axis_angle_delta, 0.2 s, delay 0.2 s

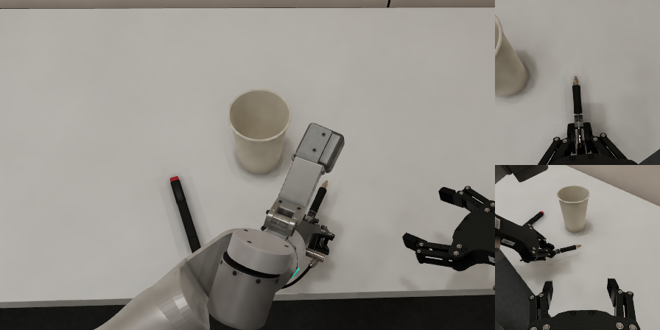R 427 -201 128, 53 72 -44, 80 -59 0, 72. L 454 -59 44, 60 -24 -76, -36 -93 1, 11. Camera 61 -15 854, 51 4 -86, 7 -100 -1

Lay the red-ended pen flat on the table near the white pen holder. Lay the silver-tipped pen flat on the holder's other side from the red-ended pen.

right position: -0.1 -1.7 0.3; rotation: 0.45 -0.52 0.73 1.5; gripper: 7.2
left position: 0.5 -2.0 -1.4; rotation: 0.70 0.00 -0.71 0.7; gripper: 0.0
